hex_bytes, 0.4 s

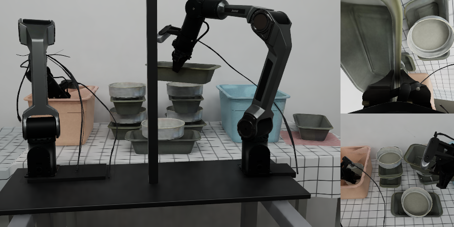R 22 129 1311, -28 86 44, -37 32 -87, 9. L -363 327 1427, 42 80 43, -75 4 66, 5. Camera 414, 0 22 98, 100 0 0

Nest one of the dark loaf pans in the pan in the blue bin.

7D25A186A9A687FB40FFF83979184979F802850FFF
